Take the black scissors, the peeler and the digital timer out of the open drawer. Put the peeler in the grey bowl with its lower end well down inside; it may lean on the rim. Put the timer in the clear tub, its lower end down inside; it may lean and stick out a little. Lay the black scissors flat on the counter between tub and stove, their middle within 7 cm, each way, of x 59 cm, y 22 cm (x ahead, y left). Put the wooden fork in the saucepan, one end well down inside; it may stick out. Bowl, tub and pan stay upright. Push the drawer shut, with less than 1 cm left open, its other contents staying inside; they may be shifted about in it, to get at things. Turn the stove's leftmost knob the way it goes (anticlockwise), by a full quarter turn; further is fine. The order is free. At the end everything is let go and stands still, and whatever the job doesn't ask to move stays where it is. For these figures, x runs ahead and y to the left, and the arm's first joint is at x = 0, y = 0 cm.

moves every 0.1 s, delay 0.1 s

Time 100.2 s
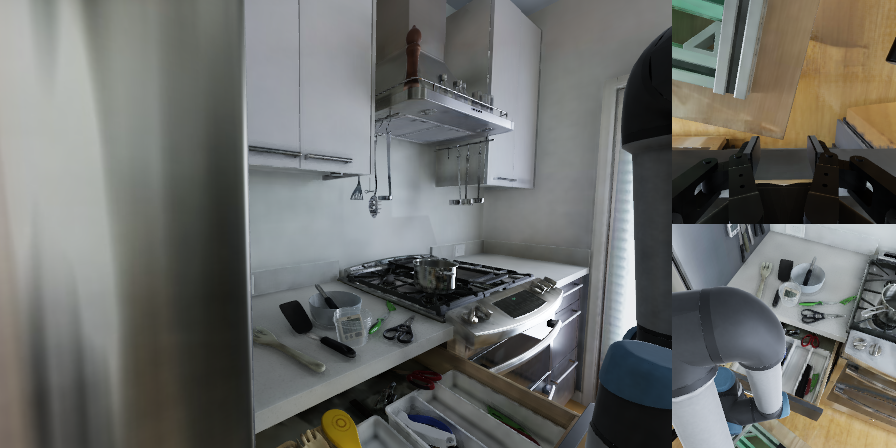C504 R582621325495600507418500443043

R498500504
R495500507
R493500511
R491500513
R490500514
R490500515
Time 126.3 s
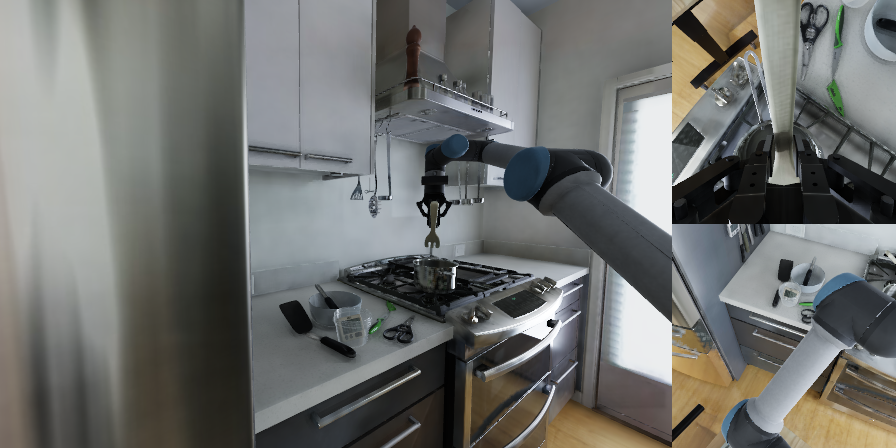C504 R591523502491597476406500535017

R503569503
R505579498
R506582492
R507575487
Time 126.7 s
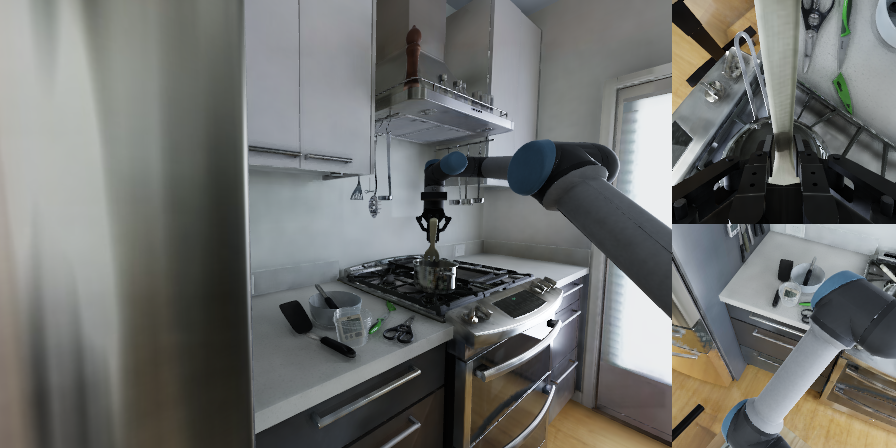C504 R592539503491597475406500535017

R506558486
R505538489
R503520492
R502508496
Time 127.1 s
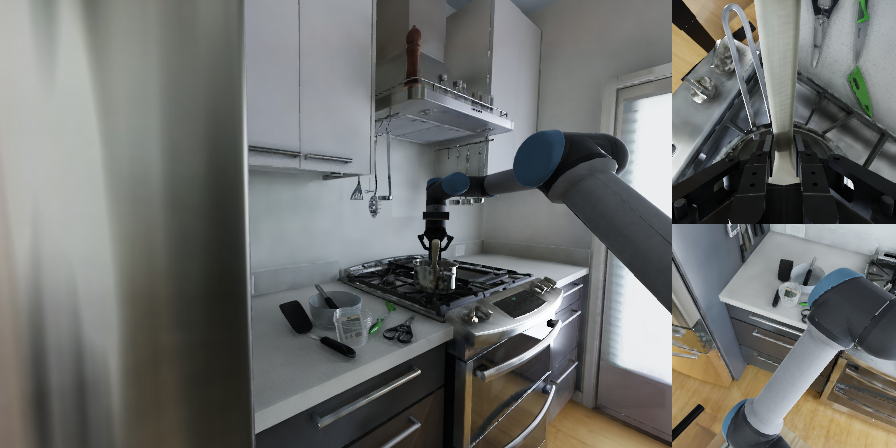C504 R593555500491597475406500535017

R501501498
R501498499
R501497499
R501496499
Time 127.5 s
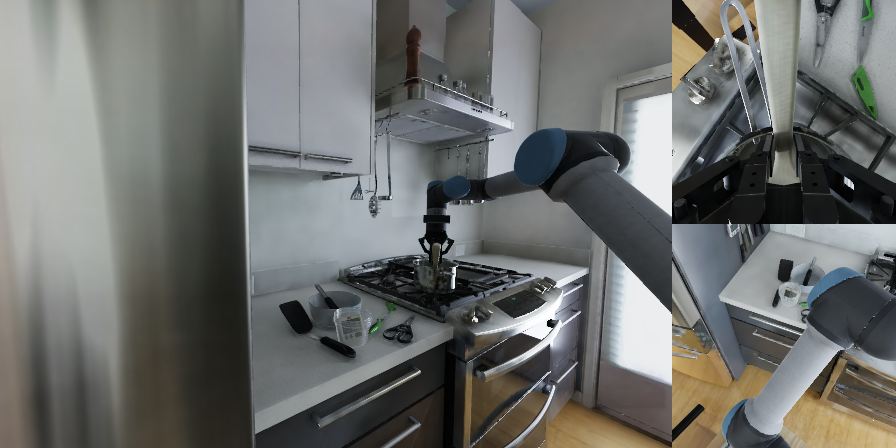C504 R593557500491597476406500535017

R500497500
R500498500
hold
hold
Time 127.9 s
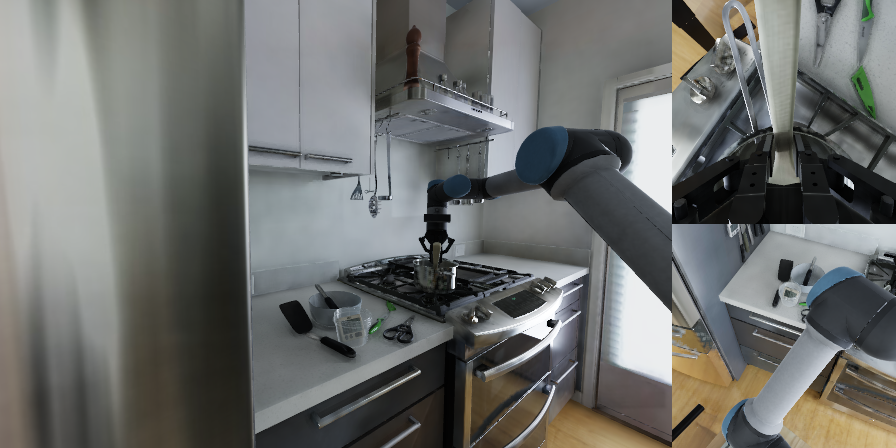C504 R594556500491597476406500534017

R500500500500500500528
R500500500500500500528
R500500500500500500528
R500500500500500500528
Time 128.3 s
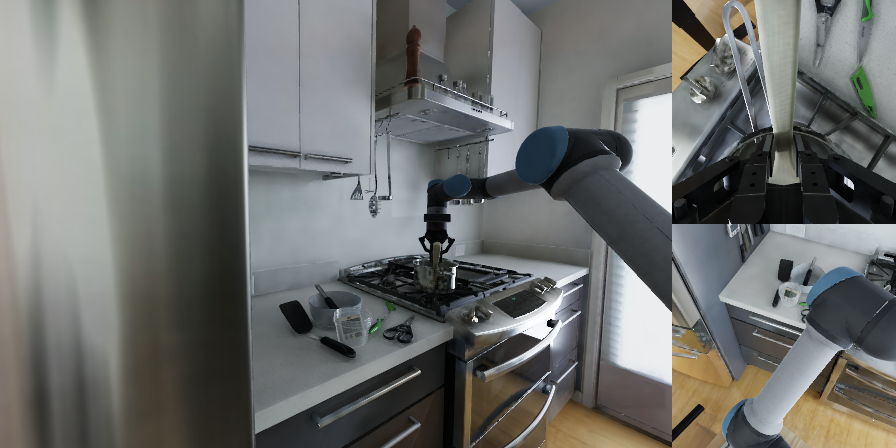C504 R594556500491597476406500534020

R500500500500500500522
R500500500500500500508
hold
hold
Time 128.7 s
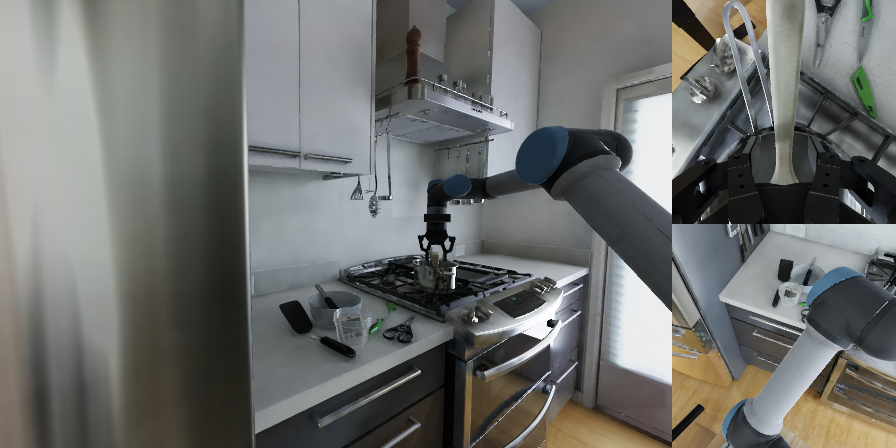C504 R594556500491597476406500534045

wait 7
R500494500
R500488500
R500483500
R500478500
R500476500
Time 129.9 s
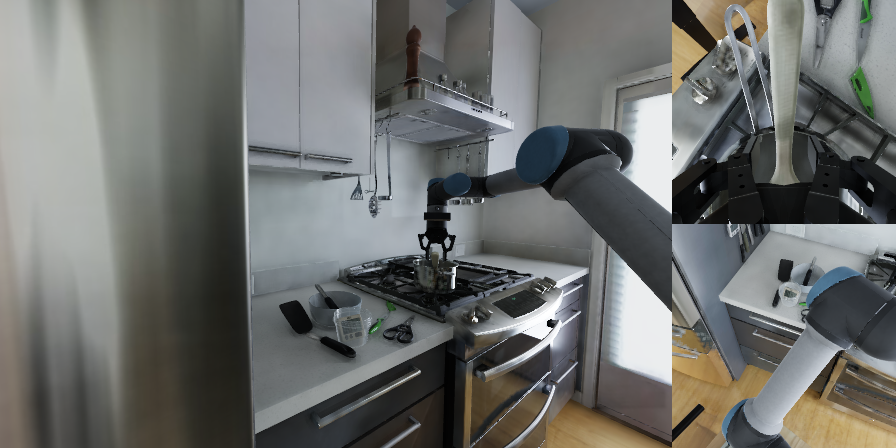C504 R594554500491597476406500534045

R500475500
R500474500
R500477500
R500477500
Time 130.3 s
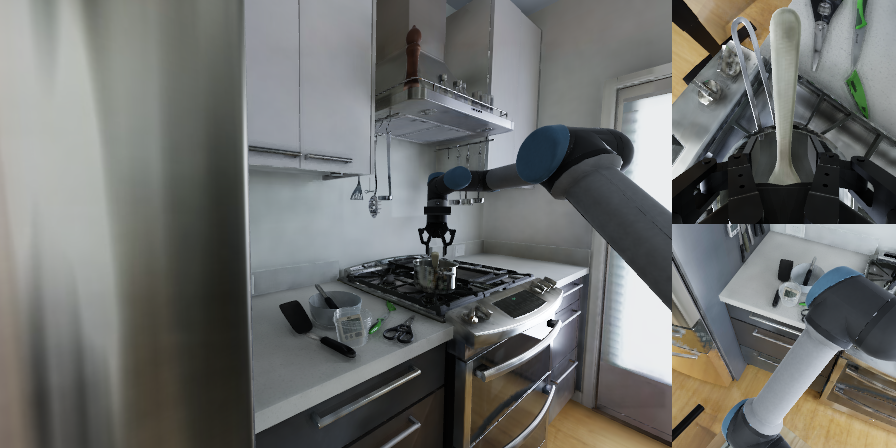C504 R594548499491597476406500534045

R500476500
R500475500
R500474500
R500474500
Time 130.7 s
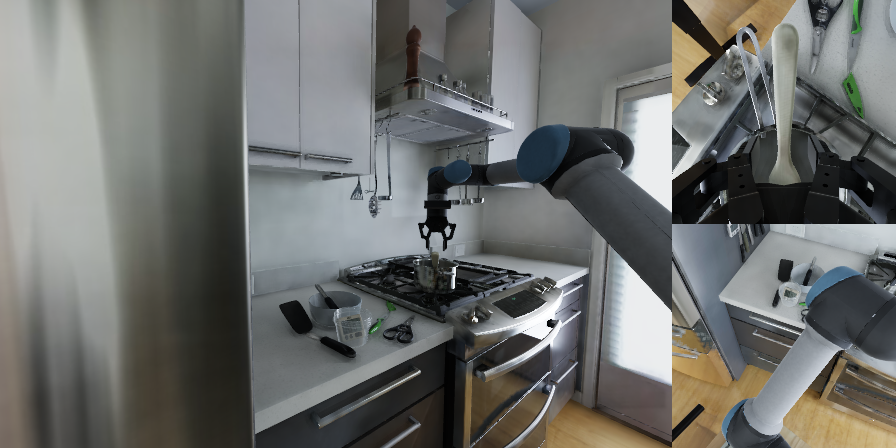C504 R594543499491597476406500534045

R500474500
R500475500
R500478500
R499485500
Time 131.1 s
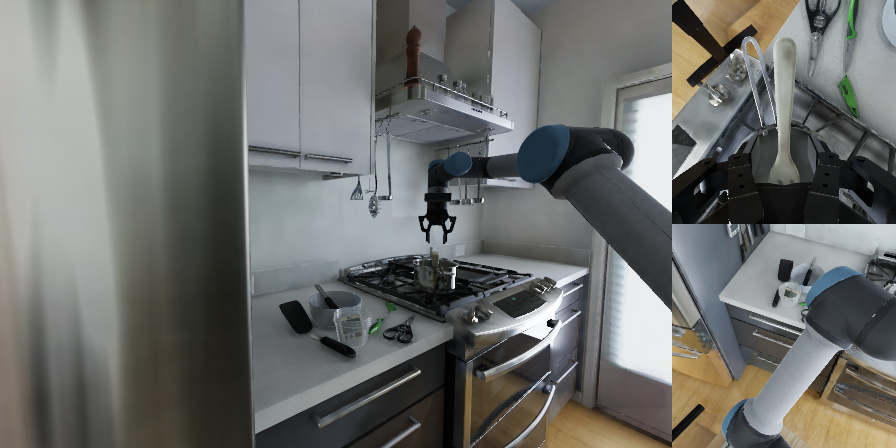C504 R594536499491597477406500534045

R499492501
R499498501
hold
R500503500
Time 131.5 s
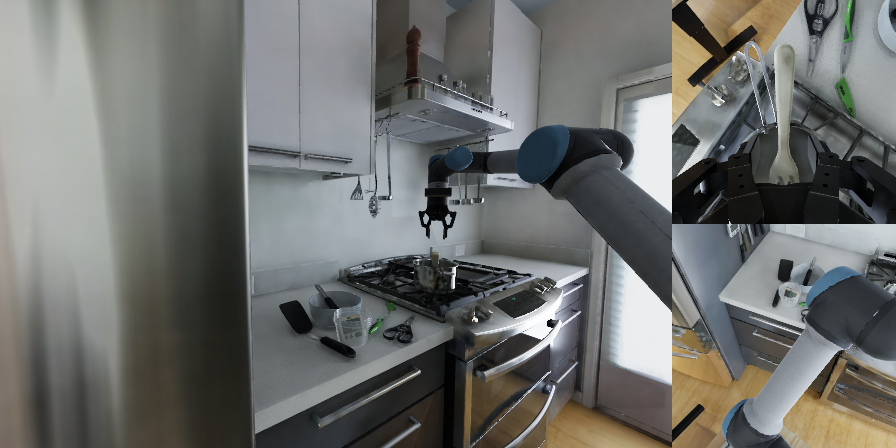C504 R594533500491597477406500534045

R500504500
R500504500
R500503500
R500502500
